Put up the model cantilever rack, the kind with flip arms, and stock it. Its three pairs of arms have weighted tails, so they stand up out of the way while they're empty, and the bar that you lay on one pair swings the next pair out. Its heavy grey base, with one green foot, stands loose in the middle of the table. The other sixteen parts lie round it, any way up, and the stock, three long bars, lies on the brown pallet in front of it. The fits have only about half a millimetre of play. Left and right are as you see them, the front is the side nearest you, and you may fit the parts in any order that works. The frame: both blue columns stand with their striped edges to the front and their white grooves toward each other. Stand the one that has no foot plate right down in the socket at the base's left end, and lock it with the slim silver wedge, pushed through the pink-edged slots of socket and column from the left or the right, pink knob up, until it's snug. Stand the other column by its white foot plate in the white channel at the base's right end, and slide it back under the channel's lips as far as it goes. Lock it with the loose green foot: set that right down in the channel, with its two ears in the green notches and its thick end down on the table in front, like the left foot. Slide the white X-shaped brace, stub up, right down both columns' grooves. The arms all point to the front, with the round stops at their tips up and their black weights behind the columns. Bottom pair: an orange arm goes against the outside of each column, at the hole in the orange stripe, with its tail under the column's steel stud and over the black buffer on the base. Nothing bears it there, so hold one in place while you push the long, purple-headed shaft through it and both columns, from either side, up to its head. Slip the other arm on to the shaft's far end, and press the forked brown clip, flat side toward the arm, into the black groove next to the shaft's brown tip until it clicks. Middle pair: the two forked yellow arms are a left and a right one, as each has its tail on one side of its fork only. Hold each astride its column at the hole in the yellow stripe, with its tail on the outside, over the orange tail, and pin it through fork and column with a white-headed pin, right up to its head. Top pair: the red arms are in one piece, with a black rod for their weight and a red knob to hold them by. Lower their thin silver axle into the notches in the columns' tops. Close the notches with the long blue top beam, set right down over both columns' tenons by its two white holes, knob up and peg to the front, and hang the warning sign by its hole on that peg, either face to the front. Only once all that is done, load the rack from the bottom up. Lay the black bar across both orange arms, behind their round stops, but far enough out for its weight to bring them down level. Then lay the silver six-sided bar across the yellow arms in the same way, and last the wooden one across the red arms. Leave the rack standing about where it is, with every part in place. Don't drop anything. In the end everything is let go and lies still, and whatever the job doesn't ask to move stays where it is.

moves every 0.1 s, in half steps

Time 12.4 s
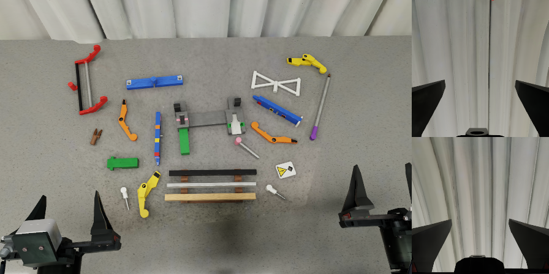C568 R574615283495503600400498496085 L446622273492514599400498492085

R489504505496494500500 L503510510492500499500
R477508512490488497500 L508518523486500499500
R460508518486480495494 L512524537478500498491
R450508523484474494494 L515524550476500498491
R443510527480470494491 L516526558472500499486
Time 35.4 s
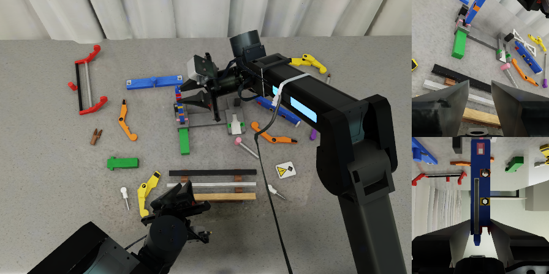C568 R485652337407536490511501401027 L490663288522550584583446511026

R502516500
R500518500
R500518500
R500516500
R500516498
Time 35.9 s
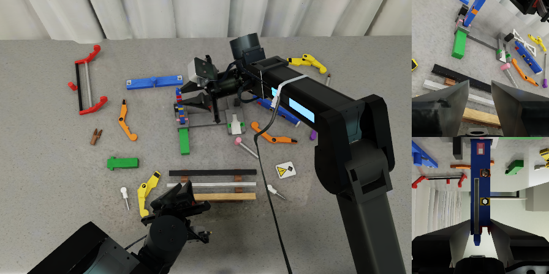C568 R485655337407536490511500401027 L490663288522550584583446511026

R500516498
R500514500
R500512500
R502510500
R502508500
R502510500
R502508500
R502508500
R500508500
R500506500
R502506502
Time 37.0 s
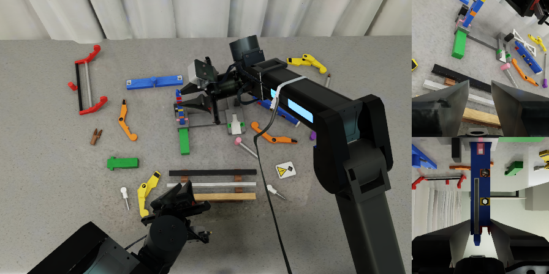C568 R485656337407535490511500401027 L490663288522550584583446511026

R502504502
R502504500
R502504500
R502504500
R500504500
hold
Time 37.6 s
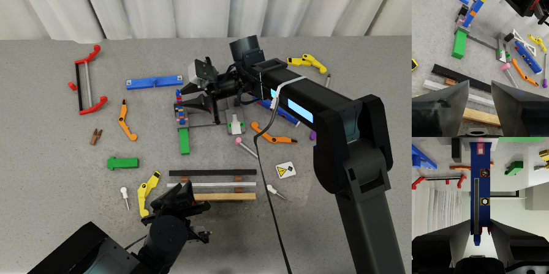C568 R485656337407535490511500401027 L490663288522550584583446511026

hold
R498510500
R496516500
R496518500
R498522498
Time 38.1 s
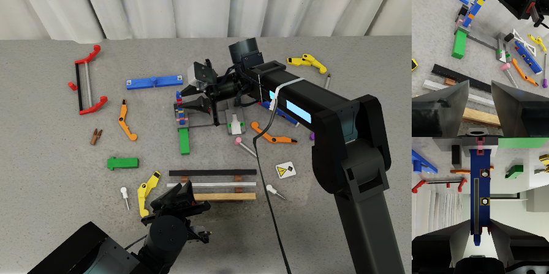C568 R485658337407537491510500400027 L490663288522550584583446511026

R498516498
R496504498
R500504498
R502504500
hold
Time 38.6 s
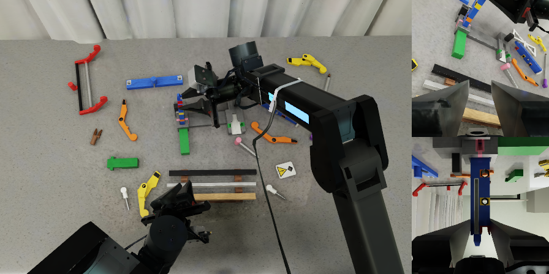C568 R486661337407537491510499400027 L490663288522550584583446511026

R500504498
R498504498
R498504500
R498504500
R498504498
R498504498
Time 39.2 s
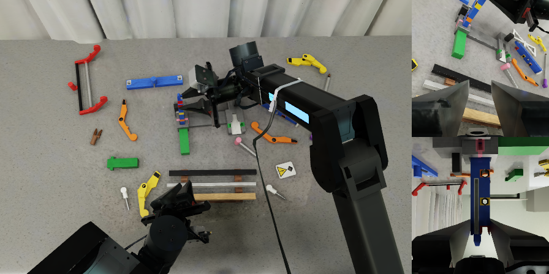C568 R486661337407536490510499400027 L490663288522550584583446511026

hold
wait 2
R500500500
hold
R500500500500500500514
R500500500500500500514
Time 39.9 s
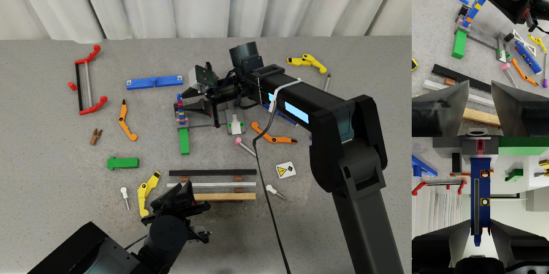C568 R486662337407537491510499400033 L490663288522550584583446511026

R500498500500500500511
R498482500
R496478502
R496480500
R498482498
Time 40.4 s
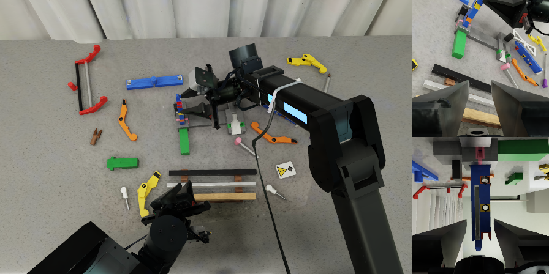C568 R486663337408537491510499400040 L490663288522550584583446511026

R516482502 L503502506494498495500
R532478505 L507502511489494491500
R554486507500504498500 L512506517481488486500
R564492508500508496500 L516512522473486483500
R571504509499512494500 L516514520472486483500
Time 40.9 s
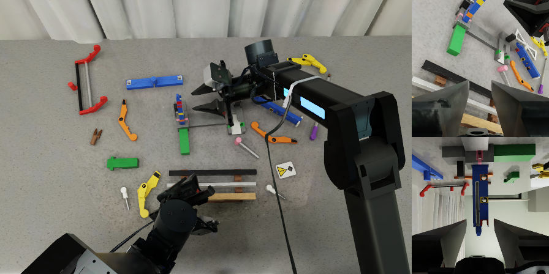C568 R496660337407537493507498400040 L494663292521557579577440523026

R574512507499516492500 L515516515473486483500
R571518509499518490500 L511514513475488486500
R573518513501520488493 L511512515477488486500
R575520515501522488493 L513510515477488484500
R577522516499522488500 L515510515477488484500
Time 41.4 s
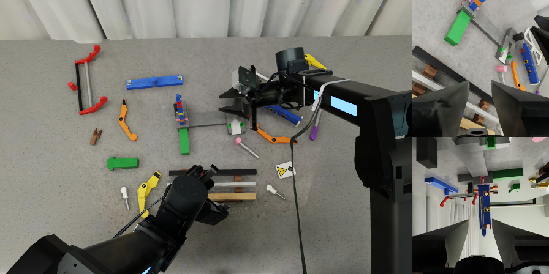C568 R513664338410544505492496400034 L497665296521568571566437540026

R551514513501516490500 L509510507483492490500
R551514511499516490500 L507514507483492490500
R559518510499518490500 L511514511479490488500
R575524511497524488500 L514512517477488486500
R555518511499518490500 L509510509483492490500
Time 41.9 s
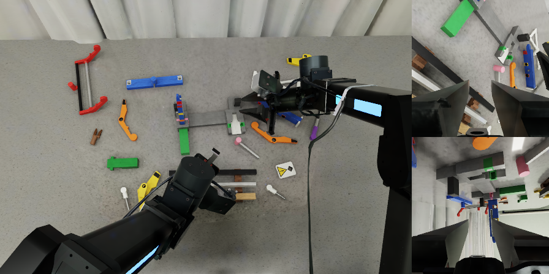C568 R525668339415550515480495402033 L500666300523574564557437552026

R553514513501518490493 L508512505483492490500
R559518510499518490493 L511512511481490488500
R577524514499524488500 L517512516477490484500
R557518512499518490500 L509512509483492488500
R555516511499518490500 L509512507483492490500
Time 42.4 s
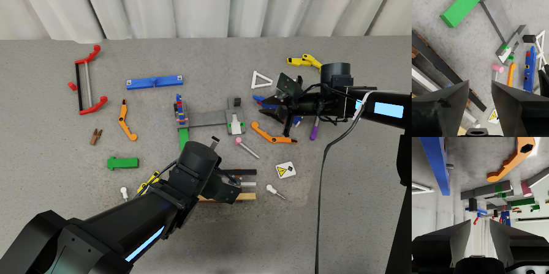C568 R540673341422557526465496406027 L503668303525579555547440565026

R558520508499520488500 L513512511481492488500
R577526512499524486500 L517512516477490484500
R557516512499518490500 L509512507483492488500
R555516511499518490500 L509512507481492488500
R560520508499520490500 L515512513479490486500
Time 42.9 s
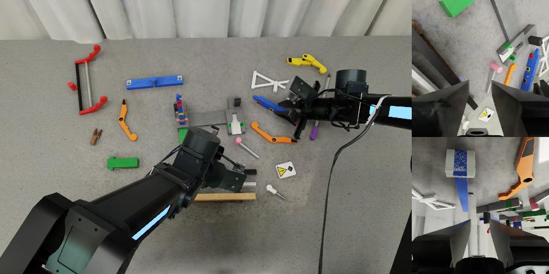C568 R552678341431563535453497412027 L506669306530583547536445575026

R571524509499524488500 L517512516477488486500
R549514509499516492500 L521516516472486483500
R521502508500508496500 L522518518468484479500
R502498504 L524518520466484477500
L526518519464484476500
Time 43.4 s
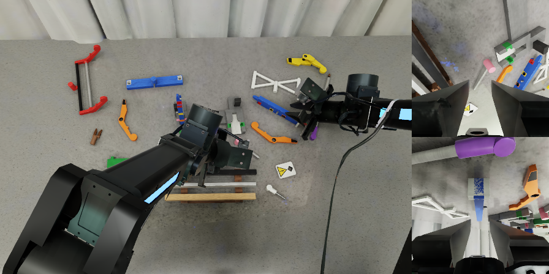C568 R560680342437566540445499416027 L512672312537586534519457589026

L526518519464482476500
L526520519462482474500
L526520519462482474500
L527520517464484476500
L517516508475490486500
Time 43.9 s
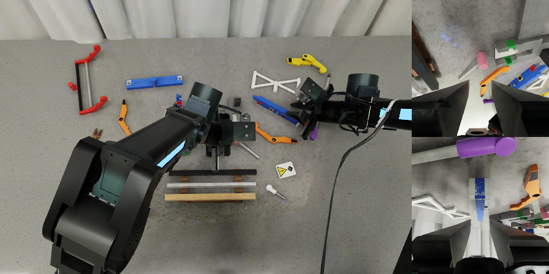C568 R560680343437566541445499417027 L518675318549585519500479598026

L514516505479492488500
L515514510479492486500
L515514510481492486500
L510512503485494490500
L508514503487496493500
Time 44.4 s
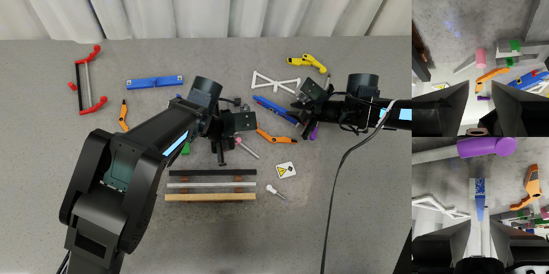C568 R560680343437566541445499417027 L521677320555583512492490599026

L508516505489496493500
L508518503489496493500
L508518503489496493500
L506512503491498493500
L502508500494498495500
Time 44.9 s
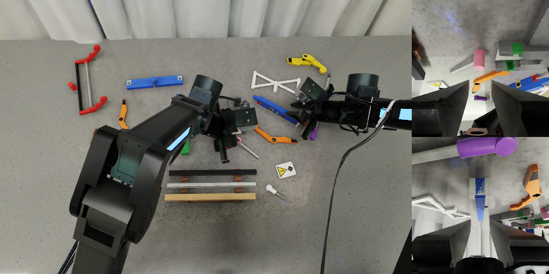C568 R560680343437566541445499417027 L523679322558581509489496599026

L500506498
L500506498
L500506498
L500506498
L500506498
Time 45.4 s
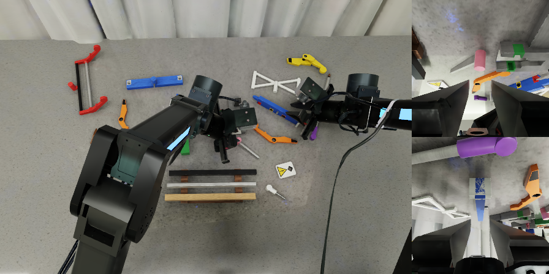C568 R560680343437566541445499417027 L523680321558581509488498599026

hold
hold
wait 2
L504512500
L508522499500502500500
L508522497
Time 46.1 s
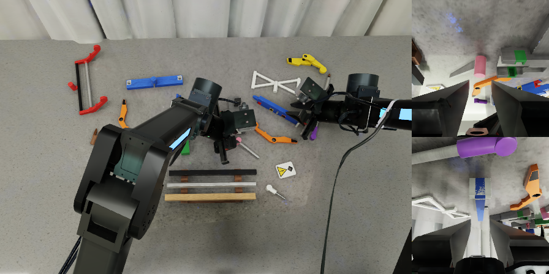C568 R560680343437566541445499417027 L523683321558581508488498599026

L510518497
L510514501
L508516501
L506516499
L506514499
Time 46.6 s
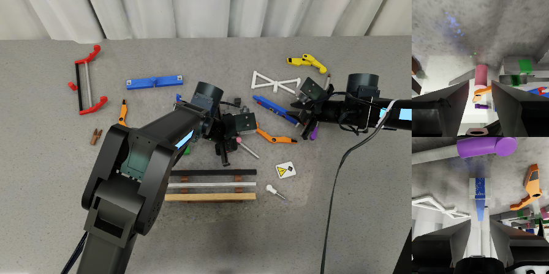C568 R560680343437566541445499417027 L524687322559581508489498599026

L508514499
L508512501
L506506499500500500474
L502502498500500500474
L502500498500500502486
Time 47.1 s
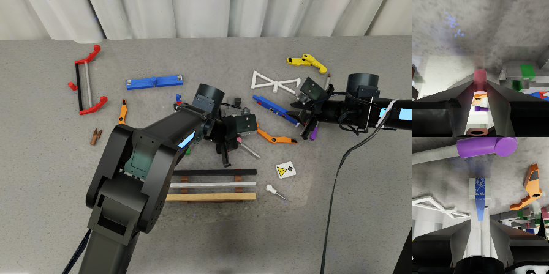C568 R560680343437566541445499417027 L525689322559580508489498599015

L502500498500500502486
L502500498500500502486
hold
hold
hold
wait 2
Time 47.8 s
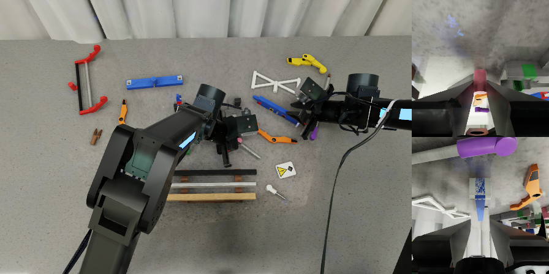C568 R560680343437566541445499417027 L525689321558581508489498599015

R500500498 L494482501502498500490
L488466503502494502490
L472446499506488505490
L456434498509480507490
L460446500510482505490
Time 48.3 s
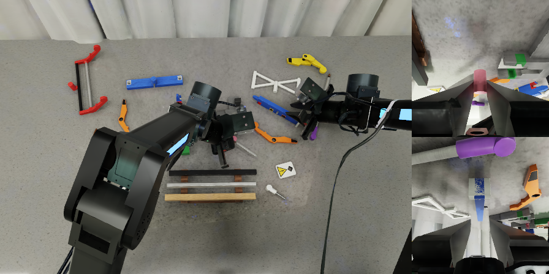C568 R560680343437566541445499417027 L520680320554583514482495598015

L455452504510480503490
L446456497510476503490
L438450498512474503490
L433458506514472499490
L425472509514472497490
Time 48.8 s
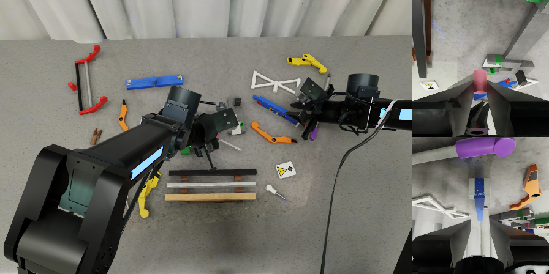C568 R560680343437566541445499417027 L506671318548583529464488593015

L427480511514474497490
L428488517513478495490
L429496523511480493490
L425504523509480493490
L454498516507488493490
